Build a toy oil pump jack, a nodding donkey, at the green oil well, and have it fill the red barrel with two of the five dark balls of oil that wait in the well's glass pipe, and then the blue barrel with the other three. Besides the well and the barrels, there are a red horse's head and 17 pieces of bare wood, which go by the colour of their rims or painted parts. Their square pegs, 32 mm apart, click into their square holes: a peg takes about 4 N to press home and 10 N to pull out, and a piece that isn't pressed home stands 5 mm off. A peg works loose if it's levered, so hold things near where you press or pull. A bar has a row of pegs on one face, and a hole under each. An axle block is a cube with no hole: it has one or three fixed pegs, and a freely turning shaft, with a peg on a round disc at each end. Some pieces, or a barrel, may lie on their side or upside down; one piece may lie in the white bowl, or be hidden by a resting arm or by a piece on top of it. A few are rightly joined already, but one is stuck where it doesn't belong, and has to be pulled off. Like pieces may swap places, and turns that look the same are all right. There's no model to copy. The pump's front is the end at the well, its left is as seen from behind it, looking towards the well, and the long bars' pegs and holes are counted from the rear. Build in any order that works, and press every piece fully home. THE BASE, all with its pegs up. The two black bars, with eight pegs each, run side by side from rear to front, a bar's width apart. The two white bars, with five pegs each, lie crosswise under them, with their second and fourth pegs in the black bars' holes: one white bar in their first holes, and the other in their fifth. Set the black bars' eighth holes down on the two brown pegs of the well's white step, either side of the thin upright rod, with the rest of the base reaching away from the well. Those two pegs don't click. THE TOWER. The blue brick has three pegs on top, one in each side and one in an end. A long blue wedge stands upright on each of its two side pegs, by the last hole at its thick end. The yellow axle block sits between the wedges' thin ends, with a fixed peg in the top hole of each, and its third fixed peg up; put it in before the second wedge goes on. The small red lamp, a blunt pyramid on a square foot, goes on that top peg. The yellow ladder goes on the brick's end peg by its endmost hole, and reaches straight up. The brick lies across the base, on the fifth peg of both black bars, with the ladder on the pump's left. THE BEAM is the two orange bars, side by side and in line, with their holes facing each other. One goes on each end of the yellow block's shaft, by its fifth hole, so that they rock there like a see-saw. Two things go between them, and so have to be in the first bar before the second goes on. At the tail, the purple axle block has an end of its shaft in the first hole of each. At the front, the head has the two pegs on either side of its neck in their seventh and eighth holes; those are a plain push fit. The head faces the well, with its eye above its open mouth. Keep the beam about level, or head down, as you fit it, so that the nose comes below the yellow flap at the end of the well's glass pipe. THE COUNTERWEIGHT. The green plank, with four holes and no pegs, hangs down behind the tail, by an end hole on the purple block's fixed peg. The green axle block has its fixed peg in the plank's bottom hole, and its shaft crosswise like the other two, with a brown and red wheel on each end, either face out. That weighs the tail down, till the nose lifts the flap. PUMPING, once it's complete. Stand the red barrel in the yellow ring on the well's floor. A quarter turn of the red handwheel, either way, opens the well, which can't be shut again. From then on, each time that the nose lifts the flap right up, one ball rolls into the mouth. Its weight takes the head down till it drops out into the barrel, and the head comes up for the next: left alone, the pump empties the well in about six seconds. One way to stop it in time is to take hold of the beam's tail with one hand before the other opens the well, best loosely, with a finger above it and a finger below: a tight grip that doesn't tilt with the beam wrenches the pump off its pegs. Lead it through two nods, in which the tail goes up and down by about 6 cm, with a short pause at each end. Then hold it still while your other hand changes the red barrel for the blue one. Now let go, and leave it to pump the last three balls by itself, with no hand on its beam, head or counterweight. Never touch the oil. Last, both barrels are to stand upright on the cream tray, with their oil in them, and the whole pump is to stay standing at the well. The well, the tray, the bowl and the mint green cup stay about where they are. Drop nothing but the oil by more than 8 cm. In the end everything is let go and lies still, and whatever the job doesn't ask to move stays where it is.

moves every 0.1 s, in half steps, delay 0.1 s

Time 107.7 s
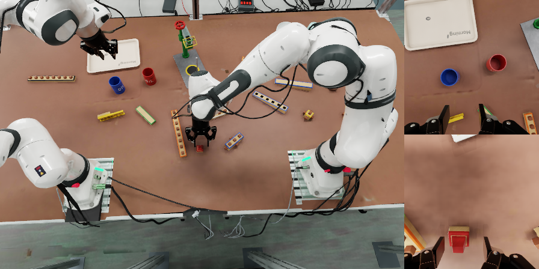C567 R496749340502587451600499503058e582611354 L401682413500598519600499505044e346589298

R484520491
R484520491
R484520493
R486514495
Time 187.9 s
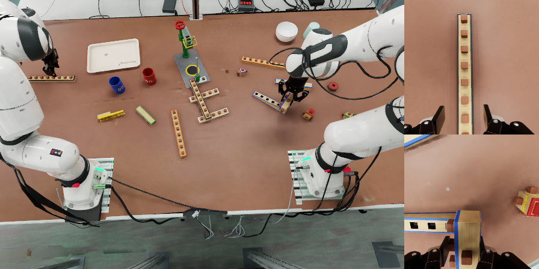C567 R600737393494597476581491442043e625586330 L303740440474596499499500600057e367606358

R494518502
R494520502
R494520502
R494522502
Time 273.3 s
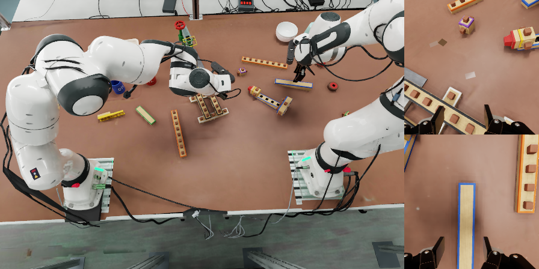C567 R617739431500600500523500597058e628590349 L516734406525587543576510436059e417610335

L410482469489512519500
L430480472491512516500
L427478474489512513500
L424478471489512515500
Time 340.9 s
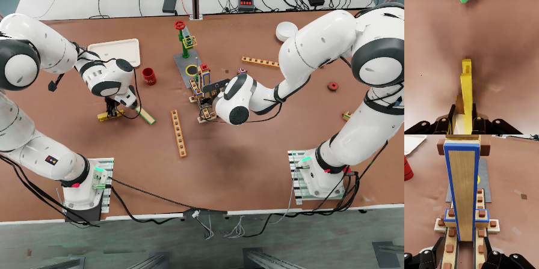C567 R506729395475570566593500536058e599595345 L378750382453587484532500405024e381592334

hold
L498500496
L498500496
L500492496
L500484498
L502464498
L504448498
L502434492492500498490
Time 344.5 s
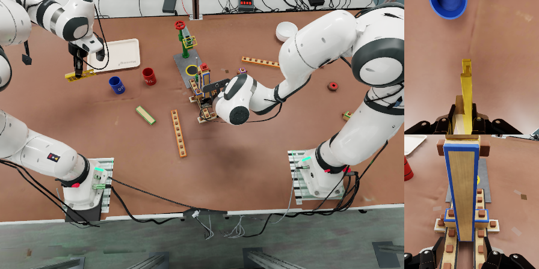C567 R506729395475570567593500536058e600595345 L354707412457587476532489406024e370588324

L465514586506500508490
L465518578500500508490
L466518574496502506490
L466526560482502501490
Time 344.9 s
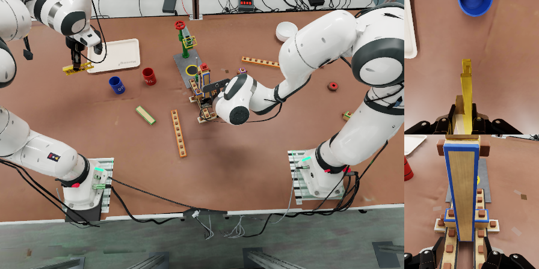C567 R506729395475570567593500536058e600595345 L351706420457588479534494406024e371589328

L469534544468504496490
L476540531459502488490
L482546527459500484490
L486546527463500482490
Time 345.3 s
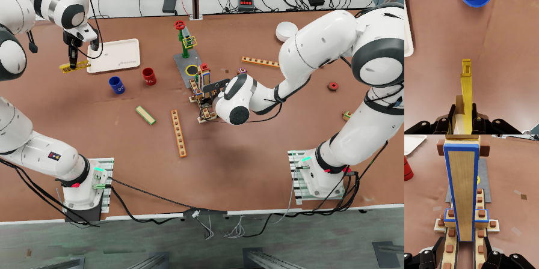C567 R506729395475570567593500536058e600595345 L347706422459585469532482407024e372592335

L488546525467500480490
L491544521469500478490
L491542519471500476490
L493538520477500481490
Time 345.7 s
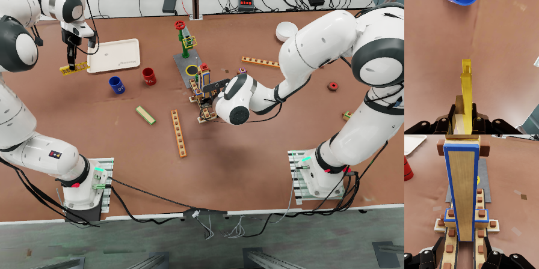C567 R506729395475570567593500536058e600595345 L345709421466583456530465411024e373596344

L495534524485500487490
L501530524490500493490
L505528524492500496490
L505528522494500496490
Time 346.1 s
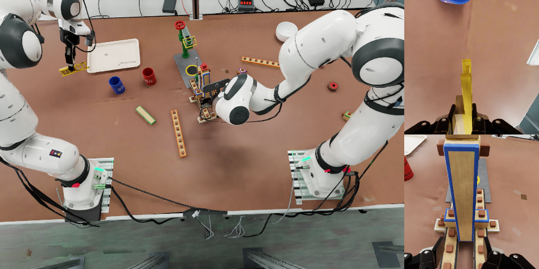C567 R506729395475570567593500536058e600595345 L344710421471582451528458413024e372598348

L505528520494500496490
L501528520494500498490
L499524514
L497518510
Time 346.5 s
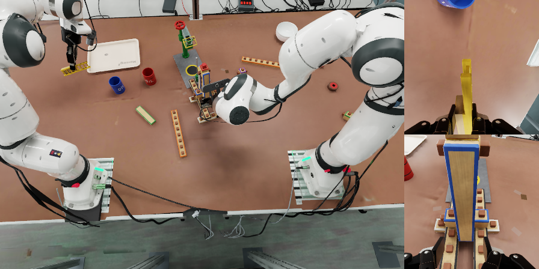C567 R506729395475570567593500536058e600595345 L345711423472582450527457414024e373600350

L498510504
hold
L500494496
L502490496
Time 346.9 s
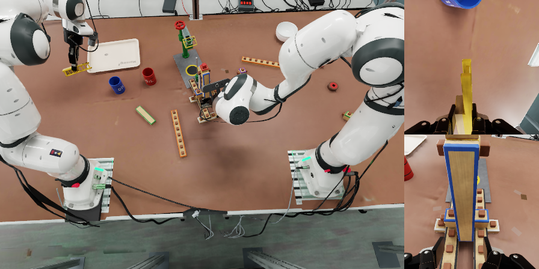C567 R506729395475570567593500536058e600595345 L344714424472581448527455415024e373602354

L502492494
L502494494
L502494494
L502494494
L500494494
L500496492
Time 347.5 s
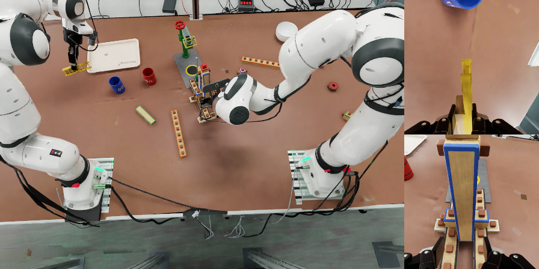C567 R506729395475570567593500536058e600595345 L344714425472581448527455415024e373602353

L500498492
L500502492
L500504494
L500504498
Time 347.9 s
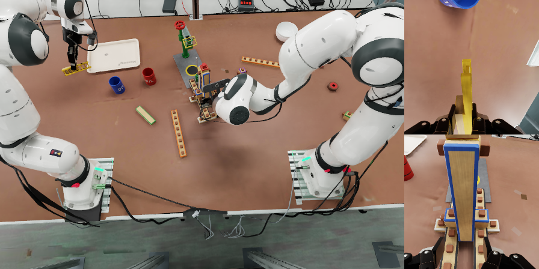C567 R506729395475570566593500536058e600595345 L344713424472581448527455415024e373602353

hold
L500502504
L500502506
L500502506
L500502504
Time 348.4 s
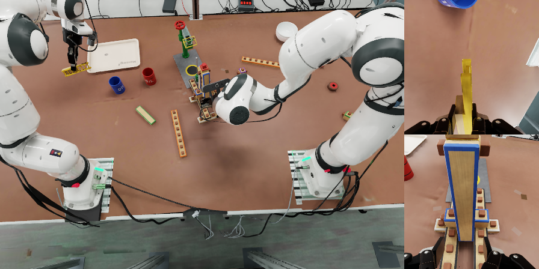C567 R506729395475570566593500536058e600595345 L344713423472581448527455415024e373601352

hold
L496508498493500488490
L490514491484498473490
L485520489476498461490
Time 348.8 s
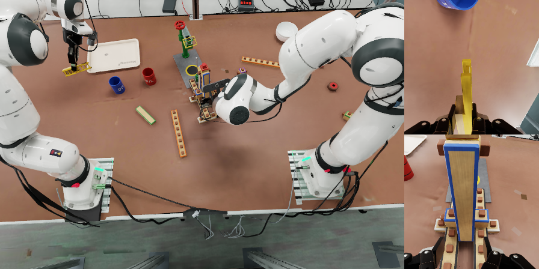C567 R506729395475570566593500536058e600595345 L345713423474581448525454415024e372602353

L477524491473496456490
L476530499475498452490
L480536503477498453490
L484538505481500451490
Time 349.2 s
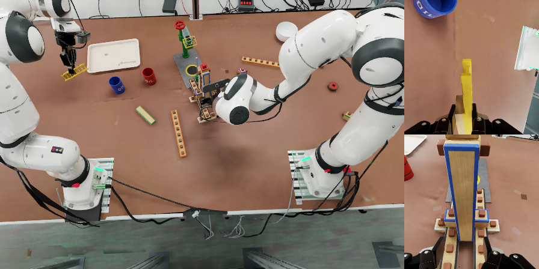C567 R506729395475570566593500536058e600595345 L343715419494580440514441420024e367604356

L486538505485500449490
L488534505489500449490
L486532503491500447490
L486530501495500448490
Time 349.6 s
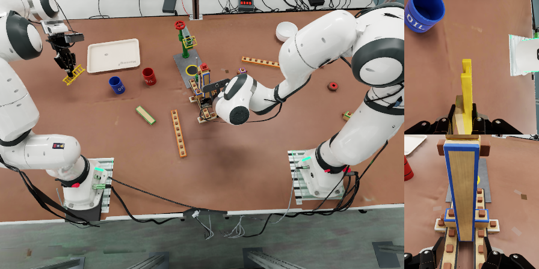C567 R506729395475570566593500536058e600595345 L341719418514576436497436423024e361609361

L486532501499498448490
L486532501503498448490
L484532499505498446490
L484532499509500446490
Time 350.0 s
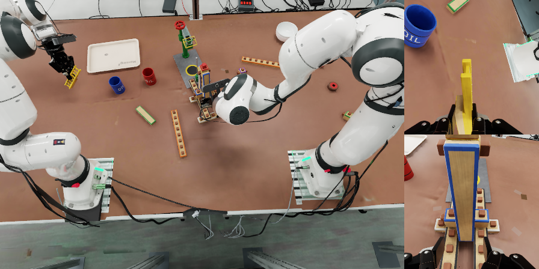C567 R506729395475570566593500536058e600595345 L339723416534571438481441421024e353612363

L484532499511500449490
L486532499515500449490
L486532497517498449490
L486532497521498451490
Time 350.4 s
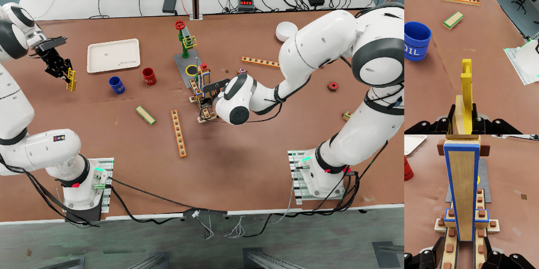C567 R506729395475570566593500536058e600595345 L337726415552565445468455417024e345615363

L486532495523498451490
L488532493525498453490
L490532491527498453490
L492534492527498457490
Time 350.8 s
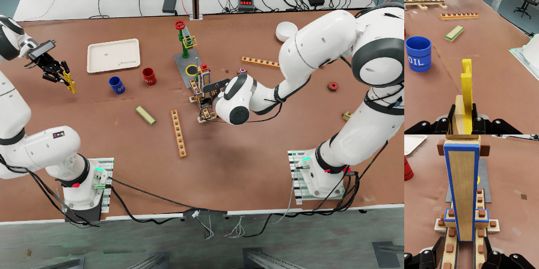C567 R506729395475570566593500536058e600595345 L334729414566559454460476411024e337618362

L492536492526498461490
L496542494520498471490e437536488
L498544496513498479490e441536489
L502540500509498484490
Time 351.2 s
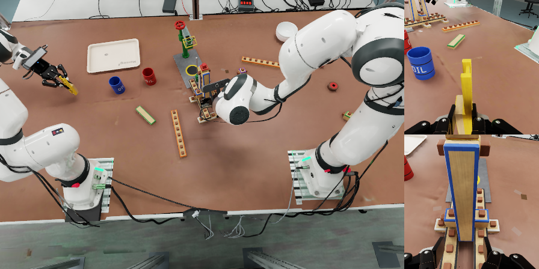C567 R506729395475570566593500536058e600595345 L332733413576553463459496409024e331621360

L498540498503500490490
L496538496
L498538498e466530498
L498538500e462530494
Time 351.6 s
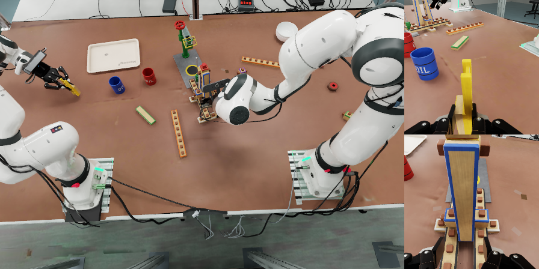C567 R506729395475570566593500536058e600595345 L333736413580550466461501408024e326623359

L494538496
L488538493
L486532491494502502490
L488528491494504504490e478524499
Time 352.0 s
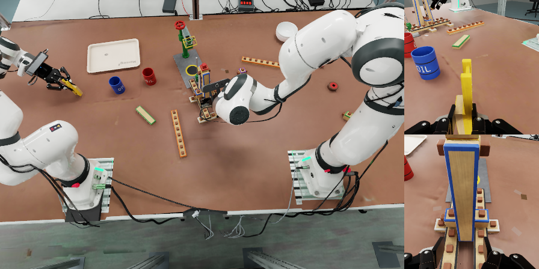C567 R506729395475570566593500536058e600595345 L334738413581549467461503408024e323624358

L490524493494504504490e480522499
L492520494494504504490
L490520491492502502490
L490522491492502504490
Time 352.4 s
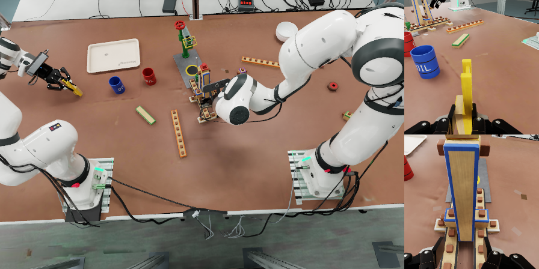C567 R506729395475570566593500536058e600595345 L333739413580550467460504408024e322625357

L492520494494502502490
L494514500
L496508504
L496502506
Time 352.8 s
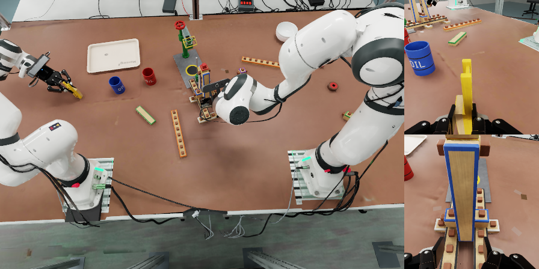C567 R506729395475570566593500536058e600595345 L333742412579550465459501409024e320627357

L498498504
L498494500
L500494498
L502494496
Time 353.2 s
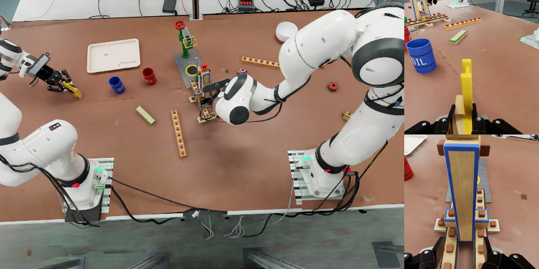C567 R506729395475570566593500536058e600595345 L332742413579550465459501409024e320628358

L502494494
L502496496
L500496496
hold
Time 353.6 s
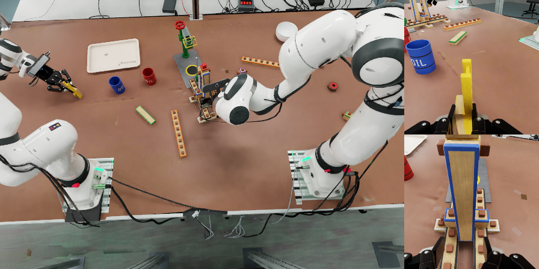C567 R506729395475570566593500536058e600595345 L332742413579550465459500409024e320628358

hold
L500498498500500500514
L500498498500500500513
L500498498500500500513
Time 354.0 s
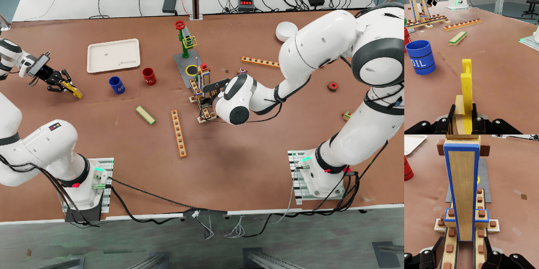C567 R506729395475570566593500536058e600595345 L332742413579550464459500409027e320628358

L500498500500500500507
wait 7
R500500500498500500500 L494496502
L488492505
L471482512
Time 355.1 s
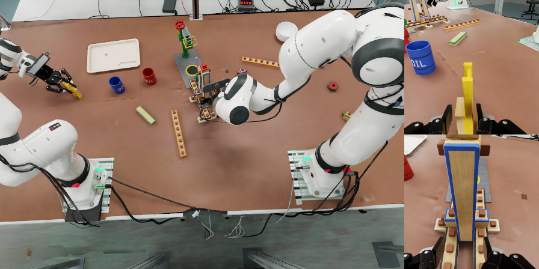C567 R506729395474570566593500536058e600595345 L332741413579549464459500409037e320628357

R502500502 L457476520e473520488
L446468525498498502500e467524486
L442464529498494502500
L454460527492486504505
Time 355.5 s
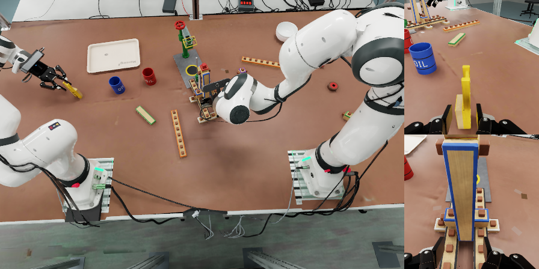C567 R506729395474571566593500536058e600595345 L326736414578551464459499409037e318628356

L467458520488482507505
L487452511479474511510
L502438504475468513505e512450469
L512428499473462514511
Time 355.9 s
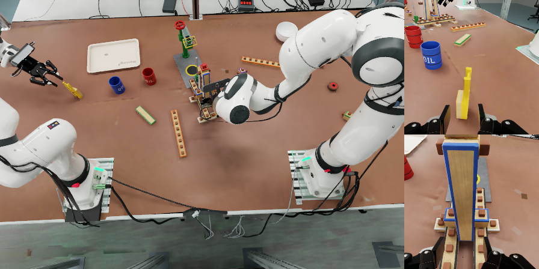C567 R506729395474571566593500536058e600595345 L320729416579552467468490406045e317626354

L520424495473458514506
L524440493481466509506
L525456491481464509500
L524472495479460509500
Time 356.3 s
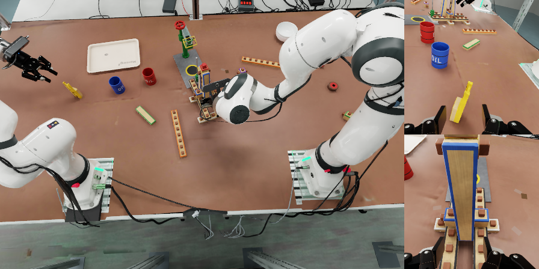C567 R506729395475571566593500536058e600595345 L319719415579555472484474405053e319619349

L522488497475454511500
L520496499473450512500
L520500499473450512500
L518500499473450510500
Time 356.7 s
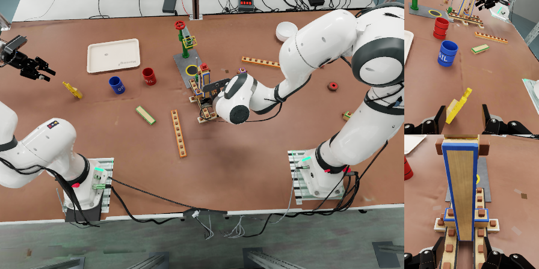C567 R506729396475571566593500536058e600595346 L320716414580556479504460408053e323613346

L520500499473448510500
L518500499473448510500
L518500499473448510504
L518500501473448508500
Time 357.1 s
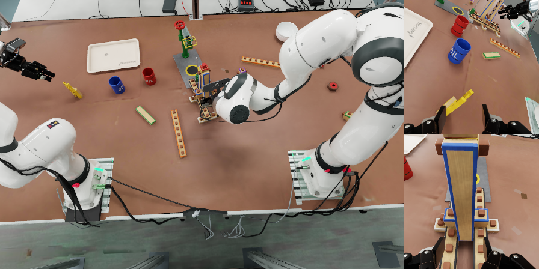C567 R506729396475571566593500536058e600595346 L321717413581558488526447419053e326609343

L518498501473448508500
L518498501472448506500
L518500501472448504500
L516500501472448504500
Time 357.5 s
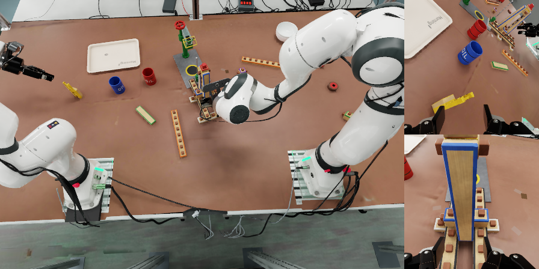C567 R506729396475571566593500536058e600595346 L322717412580560496545436437057e329604339

L516500501474448504500
L514500501474448502500
L514498501474448502500
L514498501474446500500
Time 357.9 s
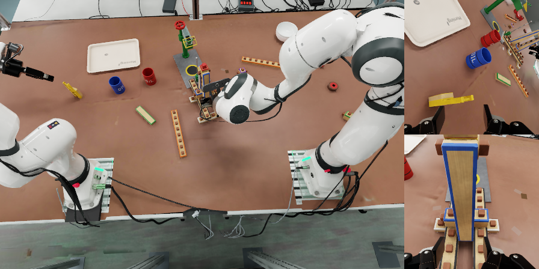C567 R506729396475571566593500536058e600595345 L322717411579561505558428460057e332601337

L514498501474446500500
L514498501474446498500
L512498499474446498500
L512498499474446496500
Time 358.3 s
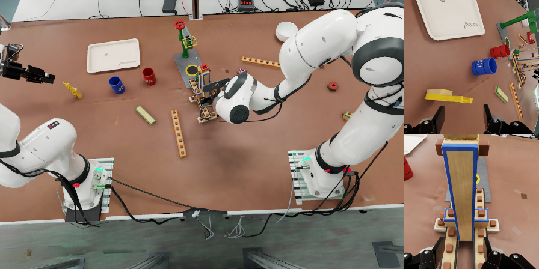C567 R506729396475571566593500536058e600595345 L323717410577562514563424486057e335598334

L510498501482460499500
L508498502492474500500
L508498506498484502500
L505498510500486502500
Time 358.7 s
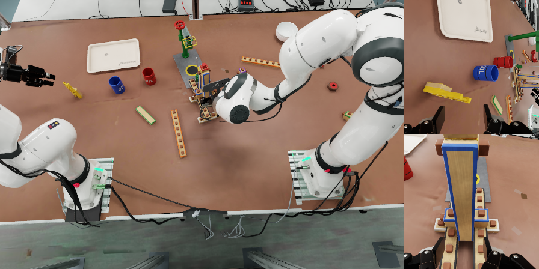C567 R506729396475571566593500536058e600595345 L324717409576562519563422504057e337596331

L505500512502488502500
L505498512502490502500
L506498506502492502500
L504498502
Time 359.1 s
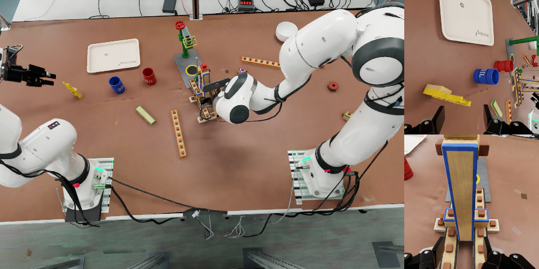C567 R506729396475571566593500536058e600595345 L324717410575563522563423506057e338596331

hold
hold
hold
hold
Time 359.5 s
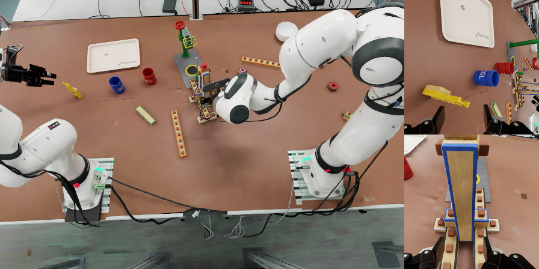C567 R506729396475571566593500536058e600595345 L325716410574563523564423507057e340595330

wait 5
L500502500492486496500
L500502498482474493500
L500502494477462491500
L503500490475458490500
